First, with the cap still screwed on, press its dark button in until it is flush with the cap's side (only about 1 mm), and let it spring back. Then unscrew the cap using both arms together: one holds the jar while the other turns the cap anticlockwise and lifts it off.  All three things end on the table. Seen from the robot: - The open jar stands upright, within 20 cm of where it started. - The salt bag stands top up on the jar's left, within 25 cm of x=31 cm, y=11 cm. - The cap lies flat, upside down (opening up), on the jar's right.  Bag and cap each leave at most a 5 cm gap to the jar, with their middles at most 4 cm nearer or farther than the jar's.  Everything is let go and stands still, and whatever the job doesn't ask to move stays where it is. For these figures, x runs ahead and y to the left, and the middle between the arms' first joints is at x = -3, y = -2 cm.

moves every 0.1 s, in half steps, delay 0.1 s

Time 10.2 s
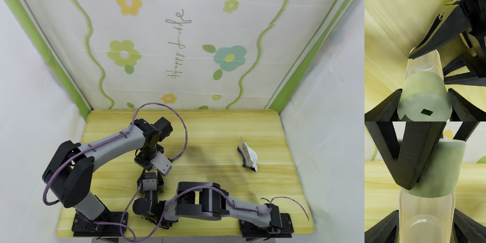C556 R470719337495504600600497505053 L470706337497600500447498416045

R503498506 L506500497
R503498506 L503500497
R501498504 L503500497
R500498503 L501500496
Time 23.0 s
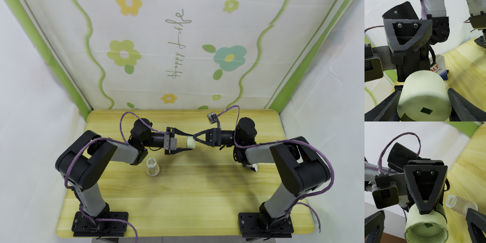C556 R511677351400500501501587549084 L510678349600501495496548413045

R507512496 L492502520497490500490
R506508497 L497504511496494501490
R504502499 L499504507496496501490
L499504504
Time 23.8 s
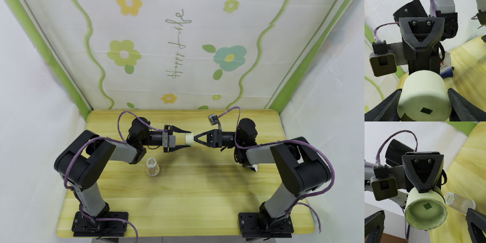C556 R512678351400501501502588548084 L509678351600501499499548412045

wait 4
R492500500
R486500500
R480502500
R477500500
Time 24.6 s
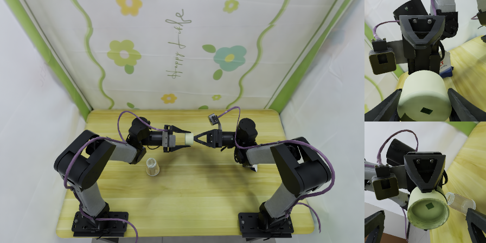C556 R512678350400501501501588548084 L509678351600501499498547412045

R475502503
R473502508
R479502510
R483500512
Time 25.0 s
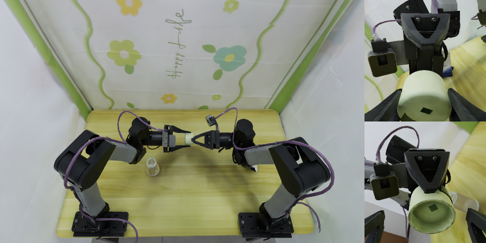C556 R509678349400501500501588548084 L509678351600501499498547412045

R487502513
R487502513
R489502512
R489502512
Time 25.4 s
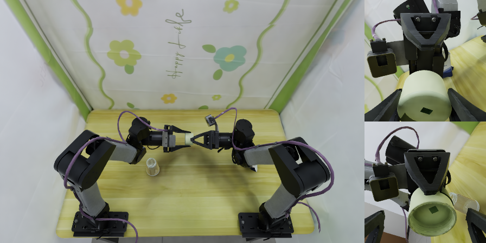C556 R509678349400501500501587548084 L509678351600501499498547412045

R490502510
R494502506
R497500503
hold
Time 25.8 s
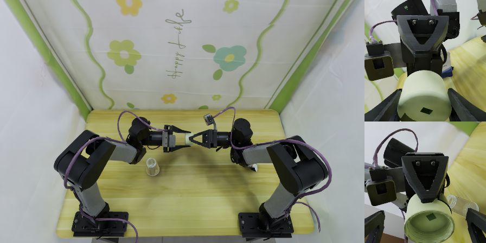C556 R507678351400501501502587548084 L509678351600501499498547412045

hold
hold
hold
R500500500500500500460
R500500500500500500460
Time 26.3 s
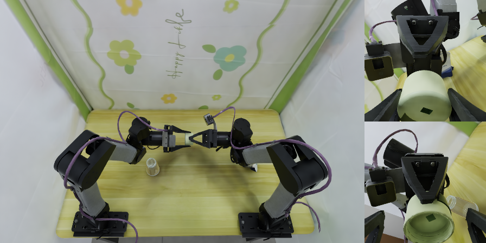C556 R507678351400501501502587548065 L509678351600501499498547412045

R500500500500500500462
R500498497501500501481
R500498497501498501483
R500498497501500501483
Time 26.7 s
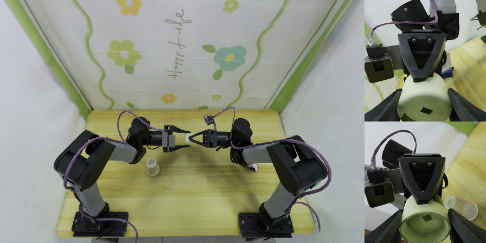C556 R507678351400501502502588548045 L509678351600501499498547412045

R500498497501500501483
L501502499500500500521
L500504500500500500521
L501502499500500500517
L500502500
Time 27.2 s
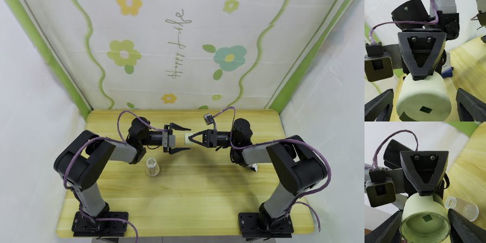C556 R507677351400500502501587549045 L509678351600501499498547412065

R501506499
R501506499
R501506499
R501506499 L466502501
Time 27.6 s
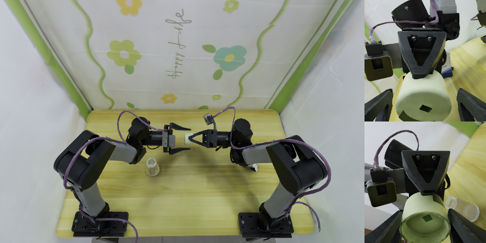C556 R507677351400500502501587549045 L509678351600501499499547412066

R501504501 L431502500
R494524497501502490490 L428498500496496504500
R486544492504504482490 L449486492494496506500
R471580481509504462490 L460470487487492510500
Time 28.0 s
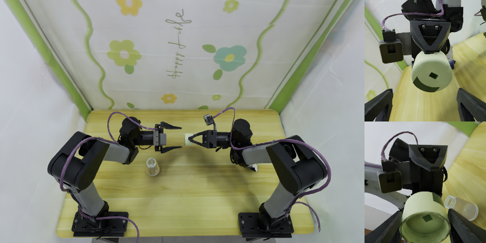C556 R506682350400506502506587549045 L499676353600502505503546411066

R461604471516506446490 L453472488478484515500
R460608467519502432490 L441470495471478519500
R464602471520500425490 L434474503464474520500
R471586481518496420490 L434478505459474522500
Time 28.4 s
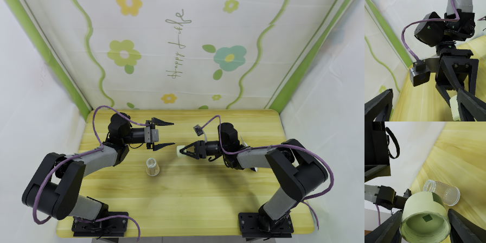C556 R497697343407536502531579553045 L489667352598508516511540409066

R481576479516494418490 L434474508458474521500
R490568479511492416490 L432468504458476521500
R498568476507490415490 L431466500458476518500
R509570476503490411490 L429464496456476519500
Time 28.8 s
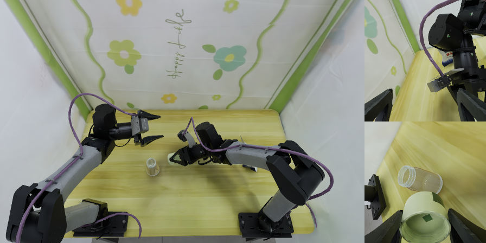C556 R490704340425567501553559561045 L478657355594519529523528407066

R517572474498490410490 L428464491456476519500
R525566474498490410490 L426460490456476519500
R531558477500490411490 L425460486455476518500
R538556481501490409490 L422462483455476518500
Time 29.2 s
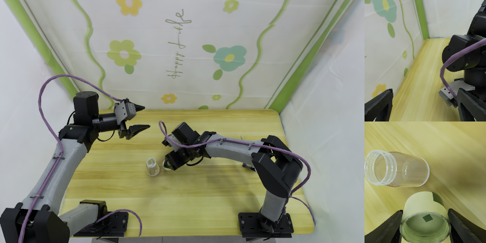C556 R487712338453588499566537565045 L467647357587529539535518408066

R542552482503490411490 L422466483452476518500
R548544485503492419490 L432480481454478516500
R552536486503494428490 L442488477455482515500
R552530489501498448490 L461502474462488511500
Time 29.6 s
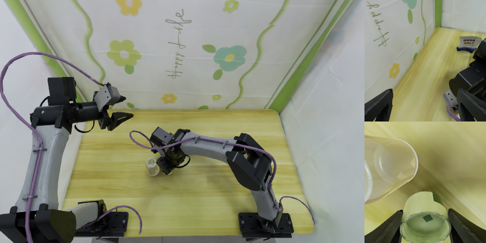C556 R487721336489599500571508570045 L453638358577544546548506413066

R545526494499500466490 L476506476469494506500
R539520494497502477490 L490512479477498503500
R530514495498502484490 L497508483484500502500
R525512494497502486490 L500504489492502500500
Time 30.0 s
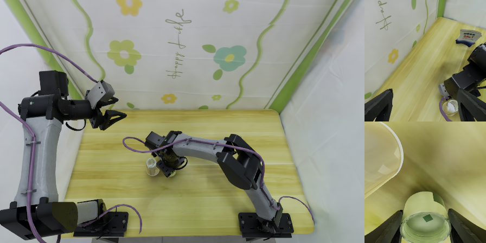C556 R490723336496600501571502570045 L451639356575550543551499414066

R524510493496502487490 L500502492494502500500
R522508491496500490490 L501498493
R522506491496500490490 L501498496
R521506493496500490490 L500498497
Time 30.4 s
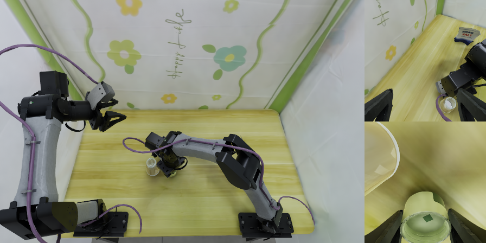C556 R490724336497600501571501570045 L451639356574552542550498414066

R520504494496500490490
R520502494497500492490
R515502495496500493490
R511502497 L503496500
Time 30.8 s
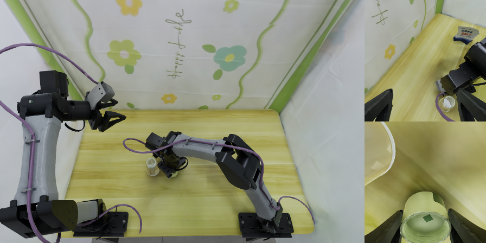C556 R492724336500600500571500570045 L451639355574552542550497414066

R506502500 L503496500
hold
hold
hold
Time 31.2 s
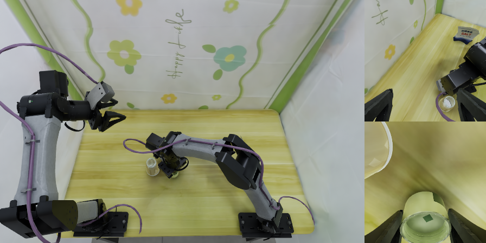C556 R492724335501600499571500570045 L451639355574552542550498414066

R501500499500500500523
R501500499500500500523
R500500497500500500517
R497500500
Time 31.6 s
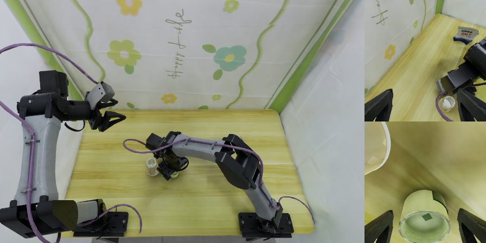C556 R493724335502600499571499570066 L451639355575552542550498413066

R496500501
R496500504
R497484503
R496470501
R496444501
R494420503
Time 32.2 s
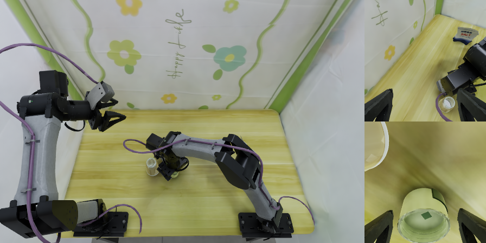C556 R493722335504600498571499570066 L451639355575552542550498413066

R524406509510504504500
R558398512520508502500
R602400515530514498500
R626408525538520495500
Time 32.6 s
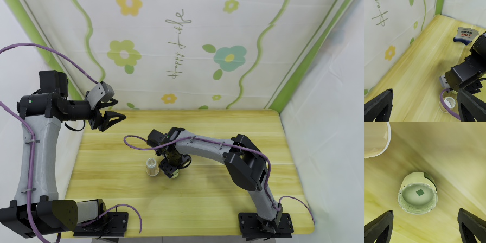C556 R500712335504600503572495569066 L451639355575552542550498413066

R638426530542524491500
R635436536545524491500
R632442539548524491500
R632442542551524491500
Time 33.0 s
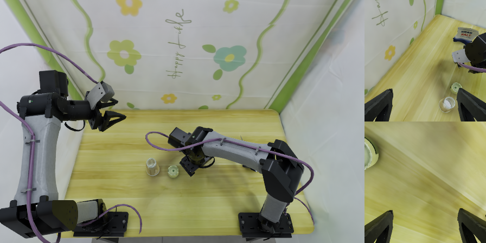C556 R526703337513597522578476557066 L451639355575552542550498413066

R634442543552526492500
R634444543552526492500
R636448543551526491500
R638450542552524489500
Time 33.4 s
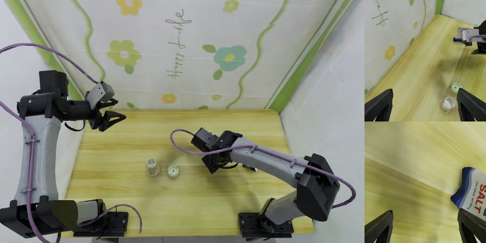C556 R546697340522591536583463542066 L451639355575552542550498413066

R619456538547520492500
R600462535542516494500
R564470531532510498500
R543478528525506500500
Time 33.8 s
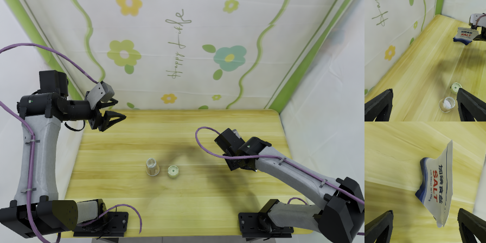C556 R565694343530582548585454525066 L451639355575552542550498413066

R519482524518502501500
R507482518516500501500
R502482516513500501500
R502484513513500501500
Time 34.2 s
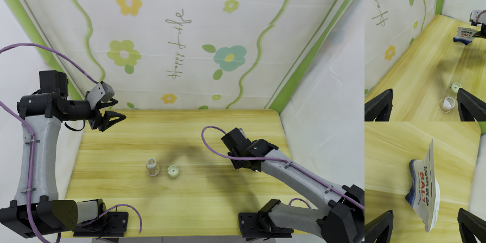C556 R566694344531581550585453524066 L451639355575552542550498413066

R502484513513500501500
R500484511511502503500
R502486510510502501500
R502490507507502501500
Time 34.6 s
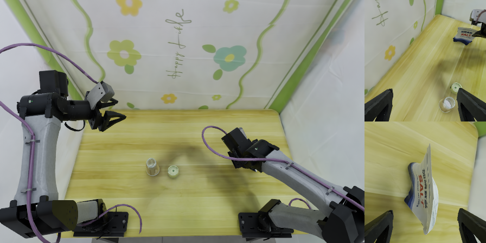C556 R566693345530579553585452523066 L451639355575552542550498413066

R501494504
hold
hold
hold
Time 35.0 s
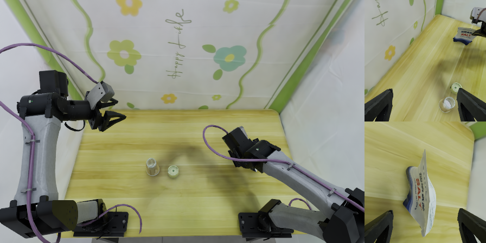C556 R566692346530578555585452521066 L451639355575552542550498413066

hold
R510530507
R520556514
R524572518
R509548520500494503500
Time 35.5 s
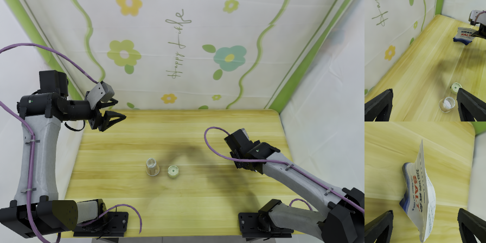C556 R572699346534578552585450519066 L451639355575552542550498413066

R495534526503492506500
R492528526503492508500
R493528519502494507500
R490524513499494507500
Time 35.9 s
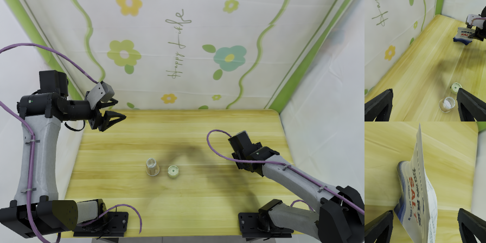C556 R574704348533578554585450519066 L451639355575552542550498413066

R485514510500494506500
R486510509497494506500
R489510503496496504460
R490510502496496504460
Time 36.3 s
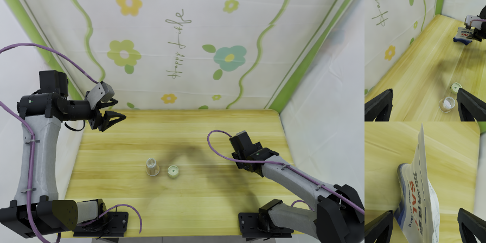C556 R573705350532577555585451520037 L451639355575552542550498413066

R489508500496496504460
R489508500497496503472
R492506500497498503481
R493508499497498503486
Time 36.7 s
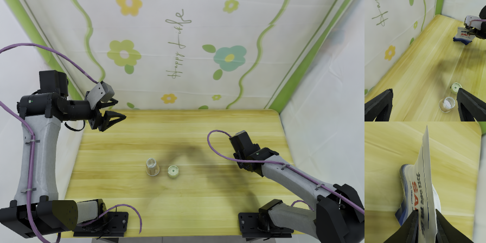C556 R573705350531577555585451520013 L451639355575552542550498413066

R496508499497498503487
R494506497497498503487
R494476497
R496446499
R496446499
R501452501
R504460507508502497490
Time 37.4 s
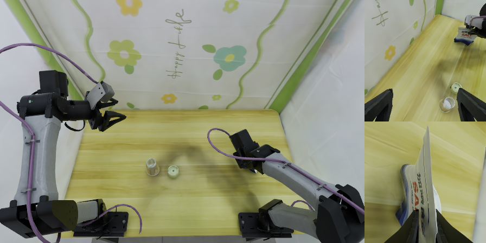C556 R572703348529582550585455526013 L451639355575552542550498413066

R506460511511504497490
R505458515513504498490
R506458517513504498490
R505462518516504498490
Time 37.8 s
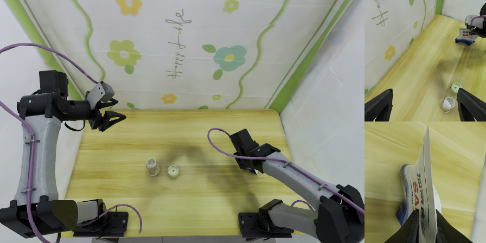C556 R572702348529582549585454526013 L451639355575552542550498413066

R505470515514504500490
R506482511510504498490
R506490508506504497490
R502494507
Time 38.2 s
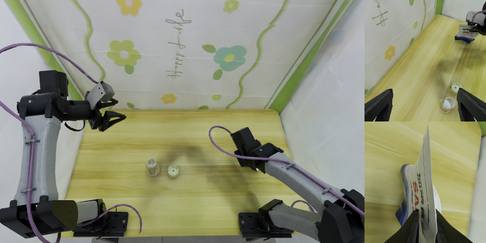C556 R572699349530579553585453523013 L451639355575552542550498413066

R500496506
hold
hold
hold
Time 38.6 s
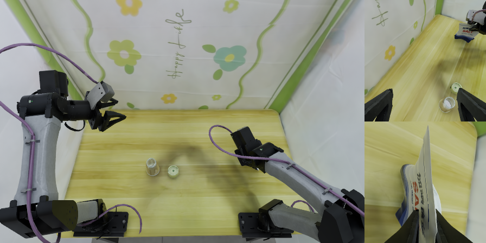C556 R572698349531579554585452521013 L451639355575552542550498413066

hold
R477498503499494499490
R458494504499488499490
R414488509497478497490
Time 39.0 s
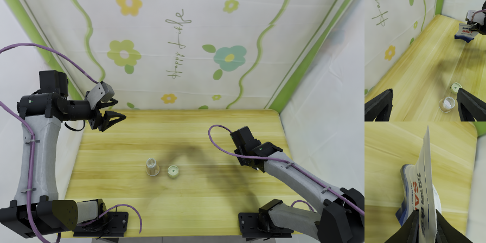C556 R568697351529579555584452525013 L451639355575552542550498413066

R384484510494470497490
R367486514496466496490
R367488516496466496490
R374492518499464496490
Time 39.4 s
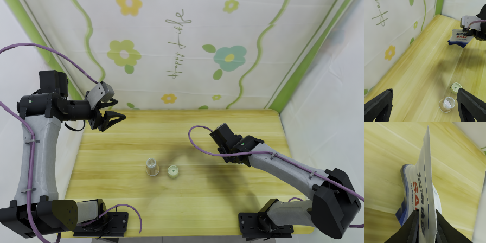C556 R548695354519579559578452539013 L451639355575552542550498413066

R376492522501464496490
R370492525504460496490
R363490529506456497490
R358490532508454500490
